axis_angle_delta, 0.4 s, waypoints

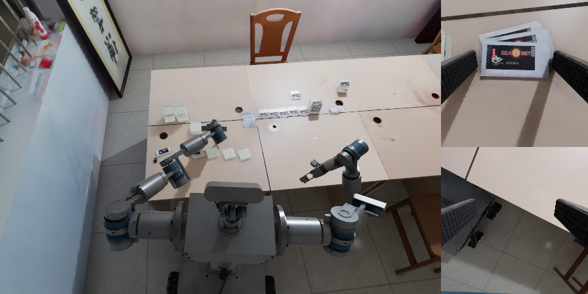R 341 -411 195, 22 4 -97, 57 -82 9, 93. L 719 89 4, 50 1 -87, 1 -100 0, 91. Camera -183 37 1388, 49 0 -87, 4 -100 2

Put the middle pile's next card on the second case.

right position: 0.2 0.3 0.2; rotation: 0.47 -0.82 0.33 0.1
left position: -0.2 0.0 0.2; rotation: 0.78 0.17 -0.60 0.5; gripper: 9.1
